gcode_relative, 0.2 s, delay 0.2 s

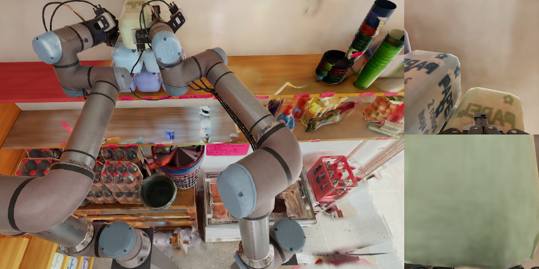R 665 157 642, 93 23 -27, 28 -1 96, 45. L 661 288 645, 87 -43 -25, 28 -1 96, 0. Camera -160 0 1096, 57 0 -82, -2 -100 -1

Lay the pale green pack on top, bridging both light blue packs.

T1 G91 G1 X0.0 Y-0.7 Z0.0 A0.0 B0.0 C0.0 S45.3
T2 G91 G1 X0.3 Y0.1 Z-0.4 A0.0 B0.0 C0.0 S0.0
